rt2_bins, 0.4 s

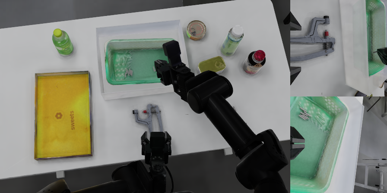R 620 -60 98, 61 37 -70, 38 -91 -14, 3. L 371 -31 42, 77 -6 -64, -7 -100 0, 63. Camera 144 24 1368, 27 -2 -96, -7 -100 0

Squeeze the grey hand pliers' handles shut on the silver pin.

0 133 131 111 123 127 125 255 128 128 128 128 128 128 104
